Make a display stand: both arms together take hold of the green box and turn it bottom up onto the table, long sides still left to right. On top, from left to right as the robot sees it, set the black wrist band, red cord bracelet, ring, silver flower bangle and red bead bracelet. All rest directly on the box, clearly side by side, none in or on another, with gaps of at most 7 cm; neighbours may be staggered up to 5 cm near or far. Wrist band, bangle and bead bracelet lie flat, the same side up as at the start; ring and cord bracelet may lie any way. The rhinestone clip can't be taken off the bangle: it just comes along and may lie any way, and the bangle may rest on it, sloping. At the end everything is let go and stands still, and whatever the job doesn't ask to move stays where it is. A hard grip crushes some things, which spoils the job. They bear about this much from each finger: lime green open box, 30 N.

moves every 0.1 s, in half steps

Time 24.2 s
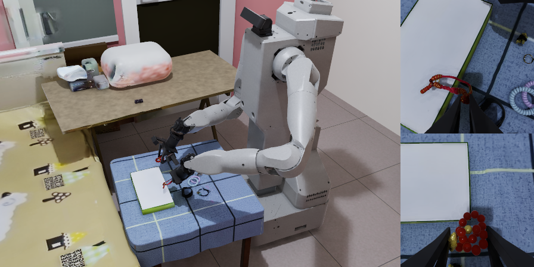C534 R449809642447583482468500595044e552784728 L468807602460582540573503568011e585730538

R440508449500494500490 L456494476488540510500
R447512453 L455496477490542511500
R463522467499498502490 L452512474490534509500
R475526476 L449528471493524508500
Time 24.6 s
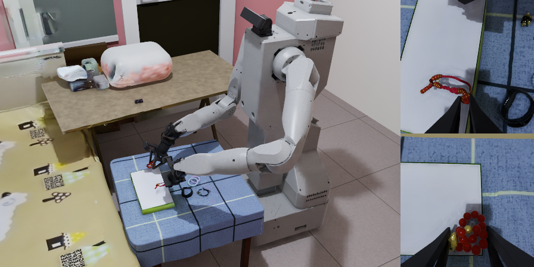C534 R439811635447583480465500594044e542781724 L462807597465583545587511548011e578726539

R486528484 L463540480496512505500
R489528494 L477544492
R495518496 L496538501
R497510497 L504526508e498520512
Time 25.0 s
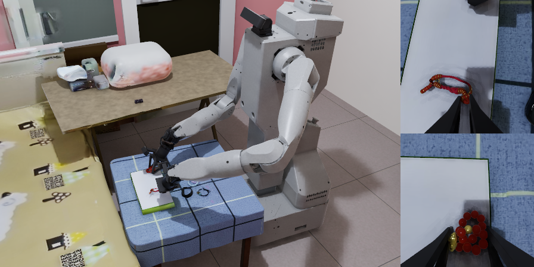C534 R439817633448583480465500594044e540781723 L455813594465582545589515543011e572728542

R498504499500500500515 L503512503498502499514
R498502499500500500515 L502506501500500500514
R500500500502500501513 L500504500500500500510
hold
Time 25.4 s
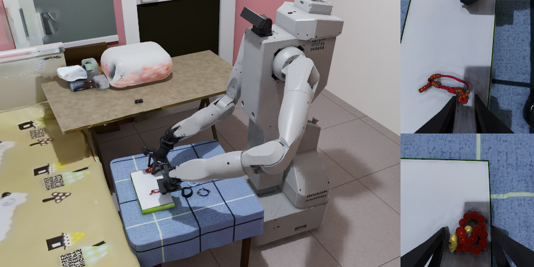C534 R438816632448583480465501594057e540780723 L457816594466582545589514543023e573730543

hold
hold
hold
R500498500 L499496502
R500496500 L500494500
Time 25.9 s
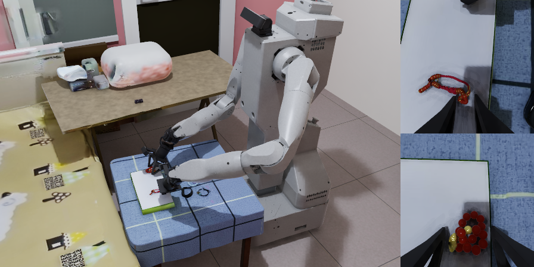C534 R438816632447583480465500594058e540780723 L456816594466582545589514543023e573730543

R502466501 L500468500
R504436501e499500496 L501444498
R496422522496508505500e509504503 L519442505491512495500
R487424542494514511500 L535454504481522493500
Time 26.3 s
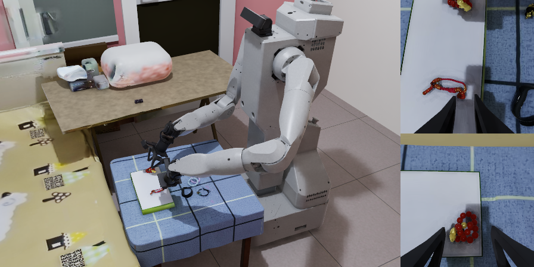C534 R438807634446582482466499594058e540780722 L458809596469584545591513540023e573727541

R475444576496522516500 L538478507476530491505
R478466590498526516500 L538500514477534487505
R476476602498528516500e546514521 L531510513475534487506
R474474601498530518500 L532514518475534487500e474502514
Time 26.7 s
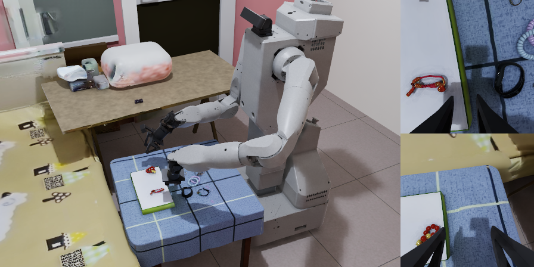C534 R430795654432573493486497599058e546783726 L467809596488594531599508513029e569721540

R475472593496530518500 L534518519474534489505e479512516
R478468584496526518500 L540524525478532490500
R480470574496522516500 L553538525484524490500
R483480564498520512500e539508474 L551538525490516492500
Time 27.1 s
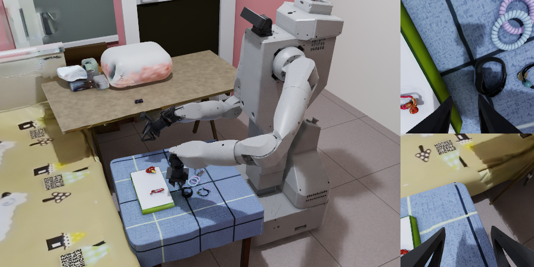C534 R425789668424565503503498600058e551784728 L474813600499598519600503494032e565722542

R491490542497512508500e540506459 L533524516495508496500e517532506
R501498520495508502500 L521516507e521536507
R509504493 L515514505
R504502499e509500488 L521518501
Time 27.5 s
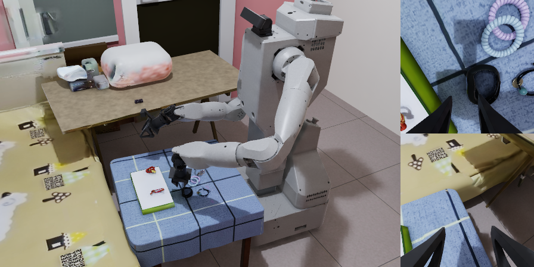C534 R424787674421561507509500600058e556785723 L478817603500598518599502489032e568727544

Re508500490 L508506496
hold
R502504501
R501502503
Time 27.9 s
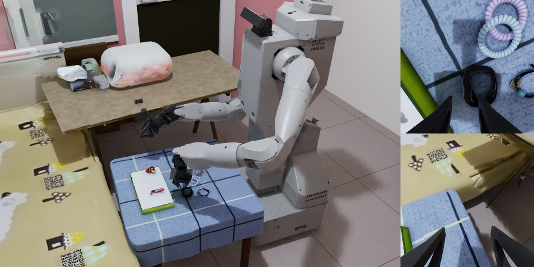C534 R424787674421561507509500600058e556785722 L479817603501598518599501490032e568727544

hold
hold
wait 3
L503518499
L502536494500502500500
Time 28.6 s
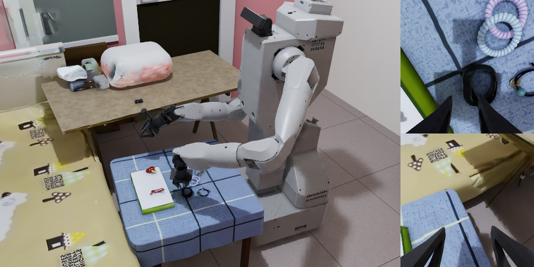C534 R424787675421561507509500600058e557785722 L479818602501598518599501490032e568727544

L501542498
L504546501
L503526510500502500474e504526512
L501510509500502500474e505520508
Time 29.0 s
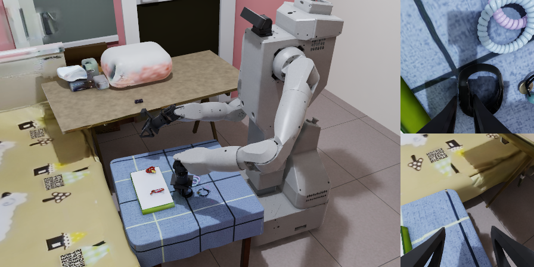C534 R424787675421561507509500600058e557785722 L480825600501599516599501489021e568730545

L502504507502500501486
L505506504
L503502503
L501500504
L501486503
L500472500
L493442495
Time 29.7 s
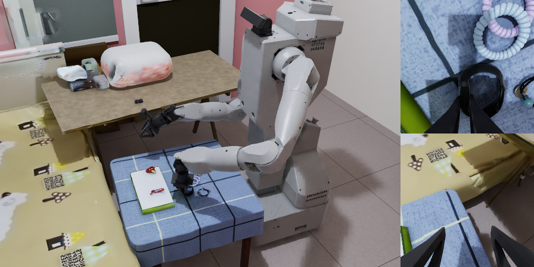C534 R424787675421561507509500600058e557785722 L481823602503598517599500488012e569731545

L478418484
L471426479
L474448484
L491480495
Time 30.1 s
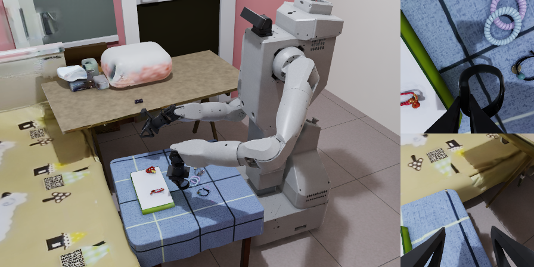C534 R424787675421561507509500600058e557785722 L475810599499599517599502489012e568726543

L502496501
L508504501
L504502501
hold
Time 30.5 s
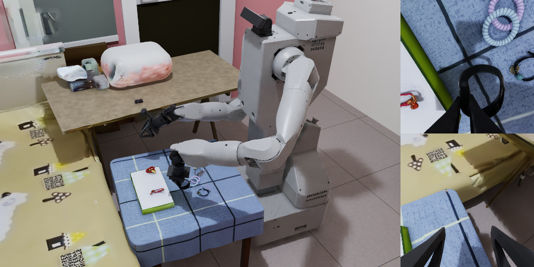C534 R424787675421561507509500600058e557785722 L476811599500599517599502488012e569725543

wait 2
L490498492500512500490
L478496486501522498490
L456494474500534500490
L439488469499542504490
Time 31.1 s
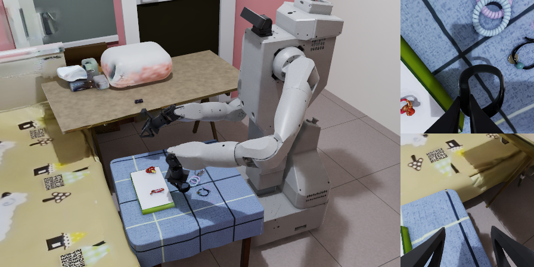C534 R424787675421561507509500600058e557785722 L475812596507598518596499471012e565725544

L432482471499544504490
L433482474499544504490
L434486472499546504490
L441492470497546501490e453504536
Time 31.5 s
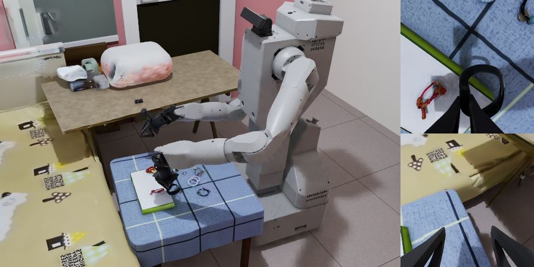C534 R424787675421561507509500600058e557785722 L464809591509598516584501445012e556722548

L437504469497538501490e452514544
L434518472501530503490
L453536483500518500490
L474546491498506499490
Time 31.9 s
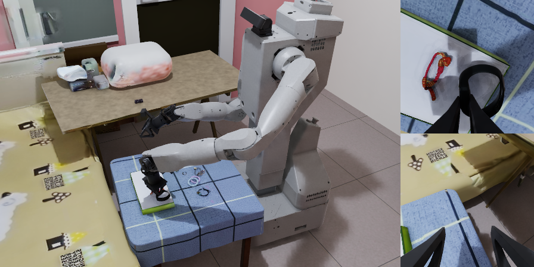C534 R424787675421561507509500600058e557785722 L452812583512599512570500429012e547724557

L487532500
L496520505
L497506501500500500514
L496502499500500500510
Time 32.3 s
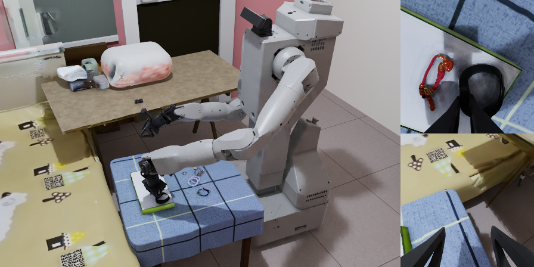C534 R424787675421561507509500600058e557785722 L452816584512598512570500429016e546726559

L497500497500500500508
hold
L496498499
hold
L497496501
L499494502
L499468502
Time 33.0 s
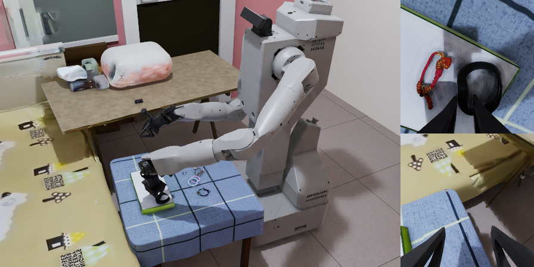C534 R424787675421561507509500600058e557785722 L452816584513598512570500428020e546726559

L499444497
L514442531497484503500
L524448551494464506500
L548480585494458504506e540520478
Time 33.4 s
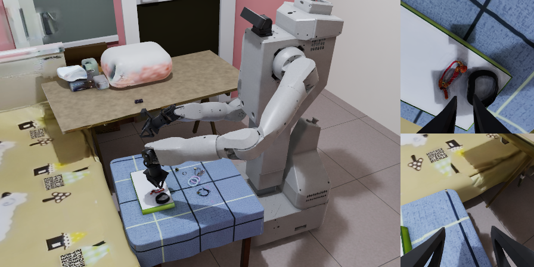C534 R424787675421561507509500600058e557785722 L453804591507599511581501441021e549724554

L560510598496458501506e539538493
L574536612496458499508
L580542614494458498505
L569526610493458502508
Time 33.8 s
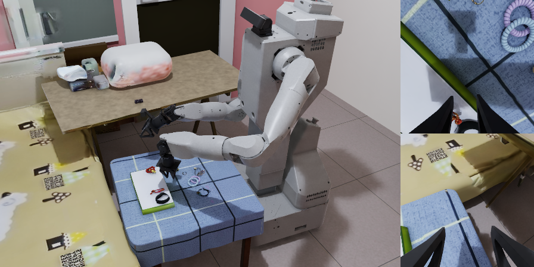C534 R424787675421561507509500600058e557785722 L467810612505600508595498470030e555731554

L559518608492458504506
L557522608494460504507
L555528613495464502500
L547536589497476501500
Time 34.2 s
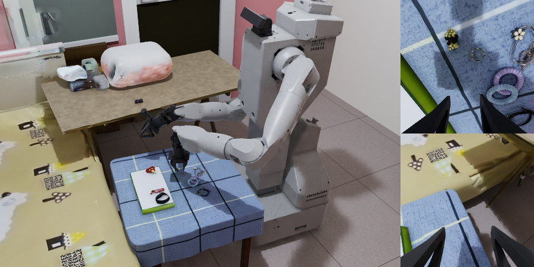C534 R424787675421561507509500600058e557785722 L476813631500600504600500498037e557739559

L536542566500486500500e514554537
L523536536500492500500e516544527
L517528519500494500500
L510516508
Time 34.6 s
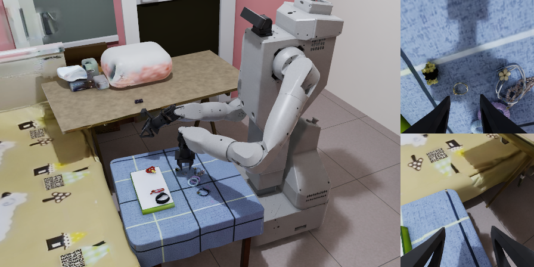C534 R424787675421561507509500600058e557785722 L483821640501600504600499502037e559746564

hold
L493496495
L495496496
L496498499
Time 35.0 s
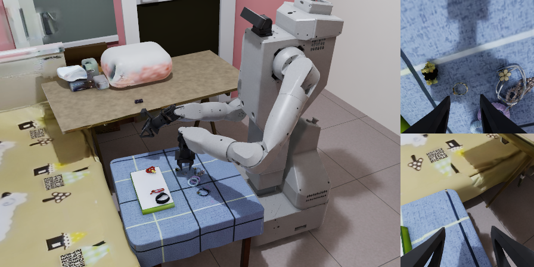C534 R424787675421561507509500600058e557785722 L482821639501600504600499503037e559746564

hold
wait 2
L494512500
L489524500
L491530501
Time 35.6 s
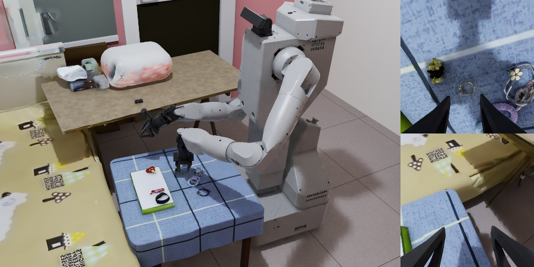C534 R424787675421561507509500600058e557785722 L480822638500600503600500504037e559747565

L500528506
L506522506
L507518505e512522515
L505512504501500498476e509518512
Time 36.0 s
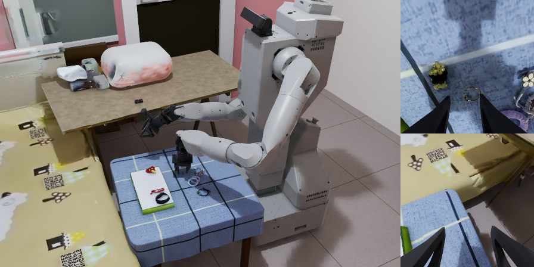C534 R424787675421561507509500600058e557785722 L478825638498600503600502504032e559749567

L508508507501500498476
L514508509499502496487
L506502506
L504502506
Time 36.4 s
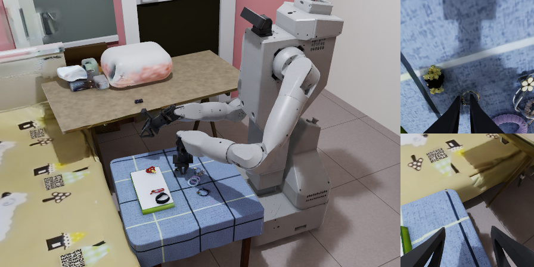C534 R424787675421561507509500600058e557785722 L479826639499600503600501504012e560750567

L505502504
L504486501
L502470501
L491442490
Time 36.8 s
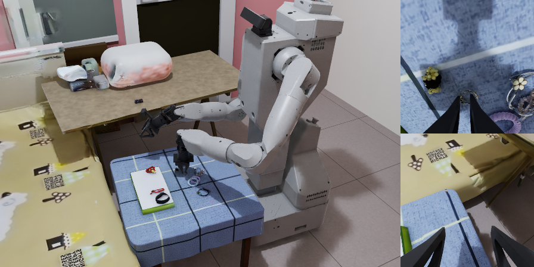C534 R424787675421561507509500600058e557785722 L480825640501600503600499503012e559750567

L481418482e495476479
L478432477e500482483
L480458484
L501492496
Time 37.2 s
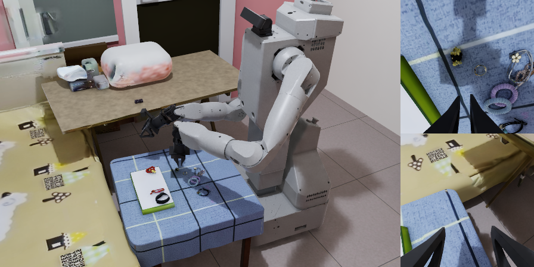C534 R424787675421561507509500600058e557785722 L475811636499600503600501504012e557745564

L506500500
L508504501
L506502500
hold
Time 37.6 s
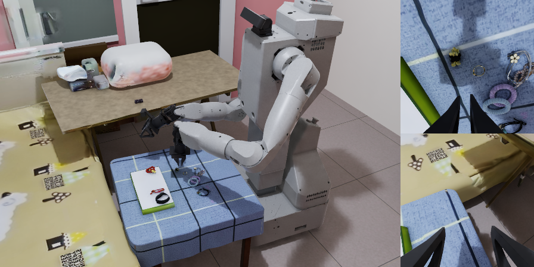C534 R424787675421561507509500600058e557785722 L476811636499600503600501503012e557745564

hold
hold
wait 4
L510522508502500501518
L524546517502500501518
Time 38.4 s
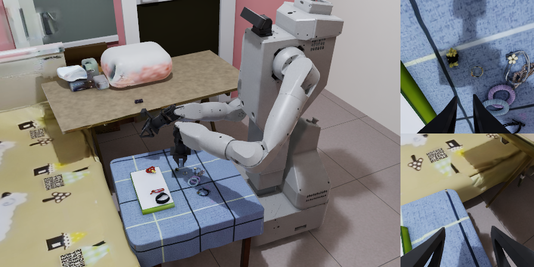C534 R424787675421561507509500600058e557785722 L477813637499600504600501503024e559746564

L529562519500500500518
L528566516501500498510
L510552508500500500505e521538525
L499540504e518534526
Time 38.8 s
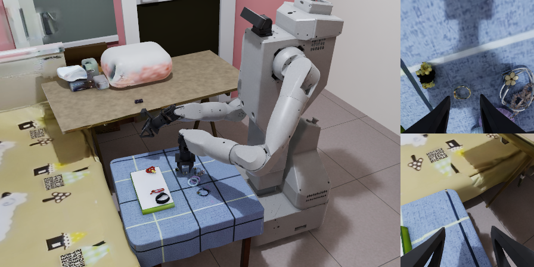C534 R424787675421561507509500600058e557785722 L482825639499600503600500504037e563752567

L496526505
L502518507
L499508504500500500476
L495504502500500500476
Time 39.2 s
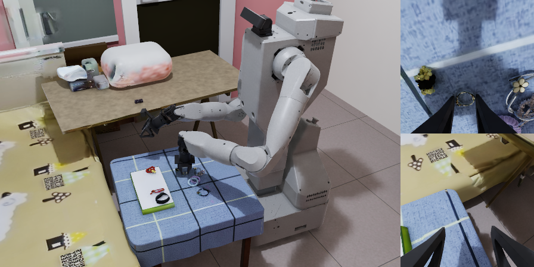C534 R424787675421561507509500600058e557785722 L481827639499600503600501504024e564754569

L497502503500502500487
L499502502500502500492
L497502501500500500492
L497502501500500500492
L497486501
L497470501
L490438492e498488487
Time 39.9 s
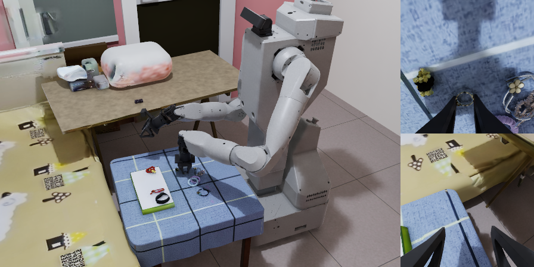C534 R424787675421561507509500600058e557785722 L483825640501600503600498503022e564754569

L482414485e492478480
L473426480
L481452481
L493478489
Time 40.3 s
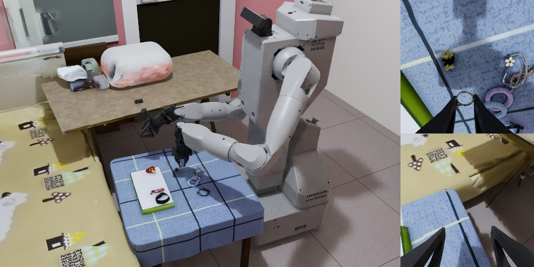C534 R424787675421561507509500600058e557785722 L478812637499600503600501503022e562750566

L499492496
L504500499
hold
hold
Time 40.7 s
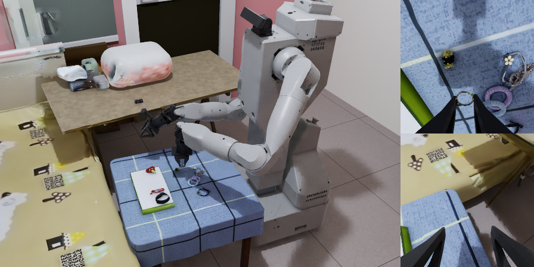C534 R424787675421561507509500600058e557785722 L478812637499600503600501503022e561750566

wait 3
L478498477
L457496455
L429492426499496502490
L410486408
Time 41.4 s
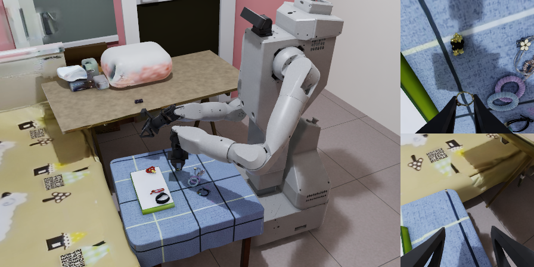C534 R424787675421561507509500600058e557785722 L472813628501600504600499504022e560749566

L400480400499494502490
L399482402
L412498419
L423512436
